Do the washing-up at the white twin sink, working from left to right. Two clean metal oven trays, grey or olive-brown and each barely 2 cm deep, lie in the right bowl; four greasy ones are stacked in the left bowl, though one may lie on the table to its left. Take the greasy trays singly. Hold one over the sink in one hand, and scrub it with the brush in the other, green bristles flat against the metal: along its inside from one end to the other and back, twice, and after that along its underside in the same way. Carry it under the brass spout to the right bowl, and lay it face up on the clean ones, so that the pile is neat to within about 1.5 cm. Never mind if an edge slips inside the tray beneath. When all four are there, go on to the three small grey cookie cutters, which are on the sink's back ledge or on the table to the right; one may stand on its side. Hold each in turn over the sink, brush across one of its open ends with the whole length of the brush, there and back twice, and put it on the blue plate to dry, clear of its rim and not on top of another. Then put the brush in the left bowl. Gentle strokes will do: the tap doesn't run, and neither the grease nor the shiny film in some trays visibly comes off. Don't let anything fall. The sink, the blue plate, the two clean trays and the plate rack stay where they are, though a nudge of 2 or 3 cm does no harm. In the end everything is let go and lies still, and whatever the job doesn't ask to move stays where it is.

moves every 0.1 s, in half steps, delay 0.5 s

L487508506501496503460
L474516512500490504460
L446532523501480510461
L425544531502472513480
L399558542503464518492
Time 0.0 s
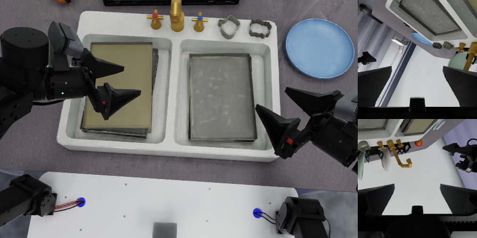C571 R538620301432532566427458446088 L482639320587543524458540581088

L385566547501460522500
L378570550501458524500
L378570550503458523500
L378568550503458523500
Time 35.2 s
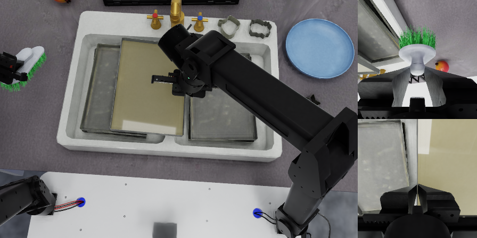C571 R500678332486598514401486504002 L415657341525582550411500545023

R509500501
R509500501
R509500501
R509500501
R511500502
R508500502
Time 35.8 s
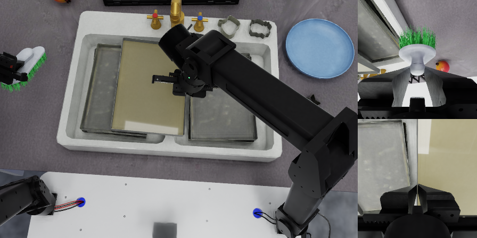C571 R501678332487598514401486504002 L415656341526582551411500546023

R506500501
hold
hold
R510500506
R518502513502500497499
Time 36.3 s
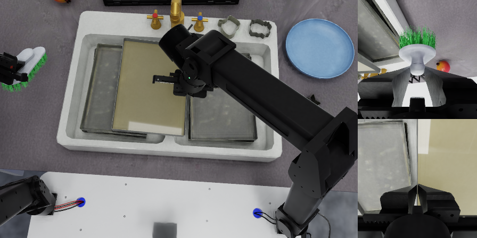C571 R502679333488598514401487505002 L416657340526582550411501545023

R539502524501500494499
R555504533501500491499
R576504533501500491499
R589504531501498491499
R600504512501496494499
R603502500
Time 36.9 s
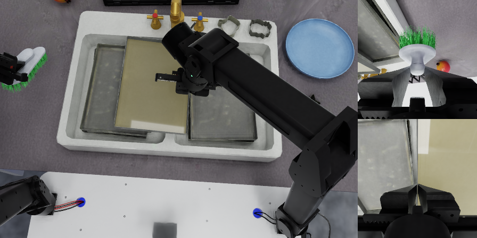C571 R504679335489598515401488506002 L416657340526582550411501546023

R601504485
R592506479
R577516477500494500499
R563526482
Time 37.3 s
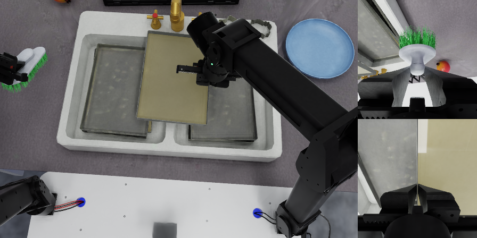C571 R521681340494599515401493507002 L416657340526582550411501546023

R542538488
R528544493500496500499
R516538501504496498499
R510534504505496496499
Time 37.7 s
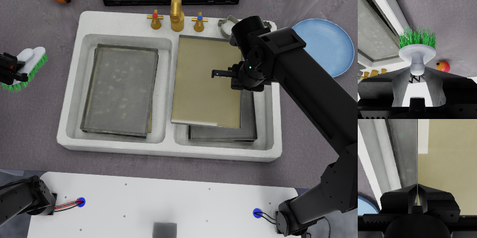C571 R542683336497599515400496507002 L416657340526582550411501546023

R505522508503496495499
R502514508502496497499
R499506502500498500499
R500502493496502502499
